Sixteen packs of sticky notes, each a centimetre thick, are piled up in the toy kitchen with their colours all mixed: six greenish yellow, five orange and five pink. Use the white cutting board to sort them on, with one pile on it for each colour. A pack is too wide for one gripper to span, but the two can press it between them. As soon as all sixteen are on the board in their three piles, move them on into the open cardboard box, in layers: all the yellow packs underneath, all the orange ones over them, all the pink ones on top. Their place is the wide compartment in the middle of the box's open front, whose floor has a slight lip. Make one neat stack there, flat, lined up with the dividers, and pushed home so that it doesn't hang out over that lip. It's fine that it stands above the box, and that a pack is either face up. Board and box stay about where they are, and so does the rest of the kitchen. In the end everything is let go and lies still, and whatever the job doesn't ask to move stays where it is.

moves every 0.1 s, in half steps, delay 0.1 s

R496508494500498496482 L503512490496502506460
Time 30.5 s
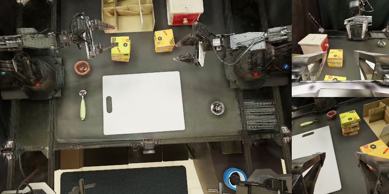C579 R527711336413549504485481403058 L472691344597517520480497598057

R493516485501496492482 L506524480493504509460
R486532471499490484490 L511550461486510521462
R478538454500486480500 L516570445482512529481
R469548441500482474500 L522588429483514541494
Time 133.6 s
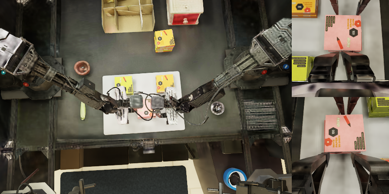C579 R510742282444583498503500400040 L489742283555584506490500599004

R489506507 L526484502499500490500
R489504509 L526480504499500492500
R495504508502498500500 L516484501498502494500
R504508504504496498500 L508490497500504496500
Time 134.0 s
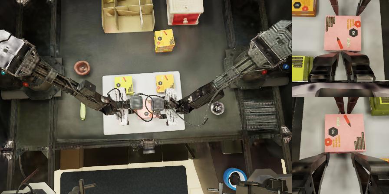C579 R510743281444583498504500400040 L489743282555583506489500599004

R514502503502496500500 L498486496500504494500
R522498502 L488482495500504494500
R530490502 L478478496
R534482503 L472472496
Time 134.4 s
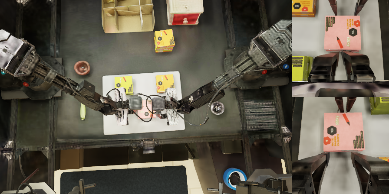C579 R511743282444583498504500400040 L488742282556583505491500600004

R530474506 L486460501
R523470512 L502450506498500496500
R525458538 L511436537498500494500
R531448565502498496500 L519424564499498492500
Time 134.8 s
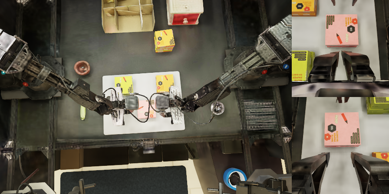C579 R515738283444582497506501400040 L486737282556583504493500600004

R536456603500498496500 L522436606498494494500
R544470628500500494500 L518454630498492496500
R552490651498500494500 L520478652498492496500
R557502661498500494500 L521496662500492496500
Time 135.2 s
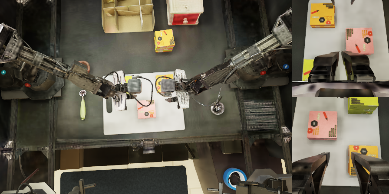C579 R520731299445584496509502400040 L489729298557582504492500600004

R561512667497500492500 L531494669500490494500
R563514668495502492500 L537486669499490492500
R562512657493504493500 L535486663499490492500
R559510647491506493500 L536486655497490492500
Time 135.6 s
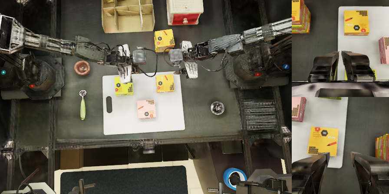C579 R529730329448585495515503401040 L494729326558581506490499600004

R550512628491506493500 L529492639496488494500
R539512615490504495500 L526496626496490494500
R529518593492502497500 L520502602498492494500
R524522576492502497500 L519504586500494494500
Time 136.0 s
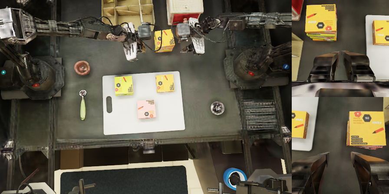C579 R538731354450586493515500401040 L499730351560580507487501599004

R516522551494500498500 L513504563500494496500
R511518537 L512504547
R503514518 L509498533
R499510508 L508496521
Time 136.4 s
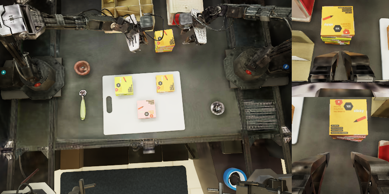C579 R540734362450586491515499401040 L501733358560579508485502599004

R478508500 L526490520
R460508497 L543490519
R461510491 L545490518
R465508487 L539488513
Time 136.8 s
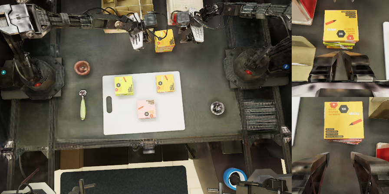C579 R535735363450586491514498401040 L506734361560579508484502599004

R475506490500500500500 L526498506500500498500
R481500492 L516510499500502502500
R489500493 L508506499
R494502494 L506494500
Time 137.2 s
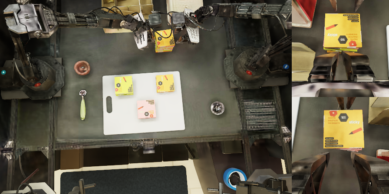C579 R532734363450586492513499401040 L508736361559580507484503599004

R499506492 L506486500
R497506492 L508486501
R497506492 L508484501
R497506492 L506488500
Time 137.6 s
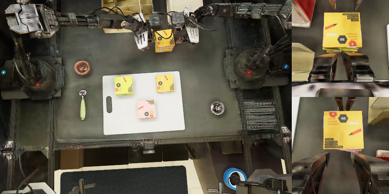C579 R532735363450586492513499401040 L509736361559581507484502599004

R498504494 L504488502
R498502496 L500492502
L502492500
L502490500
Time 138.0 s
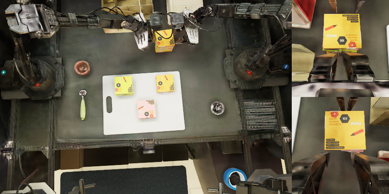C579 R532735362450586492514498401040 L509736361559580508484502599004

L502492502
L500494500
hold
L500496500
hold
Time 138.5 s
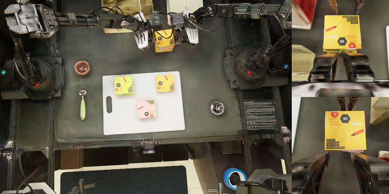C579 R532735362450586492514498401040 L509735361559580508484502599004

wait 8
R486500497 L502500500
R472498496500498502500 L502500498
R473498492 L504496498500500498500
R477494492502496502500 L508492497
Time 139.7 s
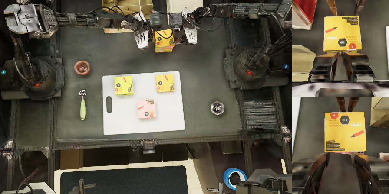C579 R530736362451587491514498401040 L509735361559580508485502599004

R481486484502496504500 L514482495502500494500
R483480483502496506500 L519472493503500490500
R481466484501496508500 L519460493503500490500
R477454484503496508500 L519454491503500492500
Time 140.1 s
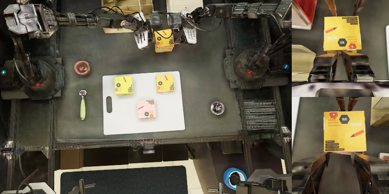C579 R530735362451587491514498401040 L509734361559580508485501599004

R483450467502496506500 L514454473
R488454449 L509458457500502496500
R488464421502498506500 L512468429500504496500
R490478399502500506500 L512482405500506496500
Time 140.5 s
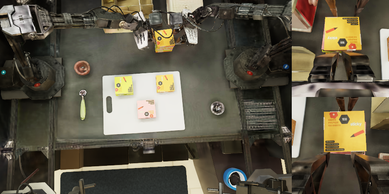C579 R530730358451587492512498401040 L509729358560579509484501599004

R492486375501502508500 L513492385500508496500
R492486369503502508500 L516494375502510496500
R493488367503500510500 L516496373502510494500
R492492371503500510500 L516498379502508494500
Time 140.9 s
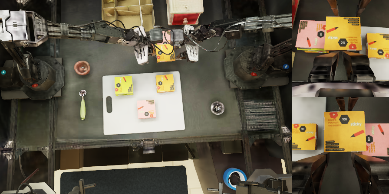C579 R531730335451587494507497400040 L510729336560580506487502599004

R493508387503500508500 L515520393502508496500
R492520401503498508500 L512542405502508498500
R492532423503496508500 L510554427502506500500
R491534437506494506500 L509556443
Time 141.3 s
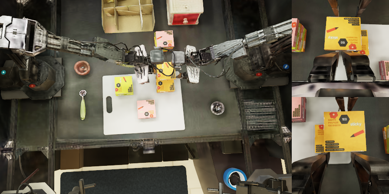C579 R532734318450586496503497400040 L511733319560580505490502599004

R489528461504494506500 L507548462
R490524473504496506500 L508540477
R489512487501496508500 L505532488
R491506491502496506500 L504526494
